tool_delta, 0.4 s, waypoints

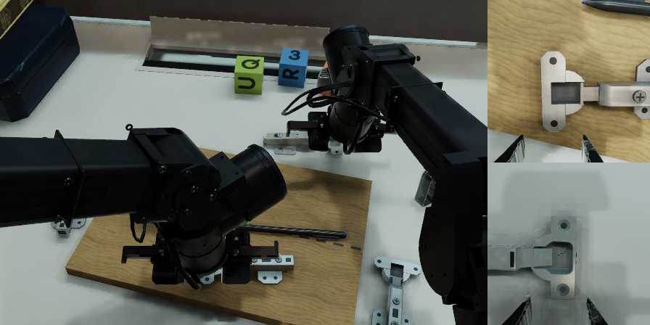R 149 581 579, 1 91 41, 100 1 -4, 35. L -47 556 335, 0 97 25, 100 0 0, 37. Camera 613, 0 73 69, 100 0 0

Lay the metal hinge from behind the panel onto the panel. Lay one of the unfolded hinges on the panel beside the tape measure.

R498498521500502501501 L497500525501500499499
